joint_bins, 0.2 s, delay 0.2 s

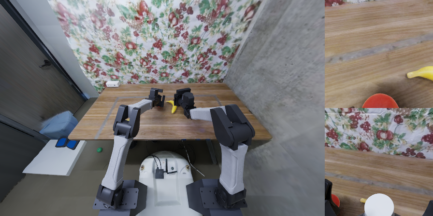R joints 15 123 76 36 0 0, 583 -93 112, 95 26 -19, 26 -96 0, 42. L joints -17 144 114 -4 0 0, 626 63 29, 79 -23 -56, -29 -96 0, 74. Camera 11 24 618, 69 1 -72, -1 -100 -1

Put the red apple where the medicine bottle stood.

128 128 128 128 128 128 107 128 128 128 128 128 128 152
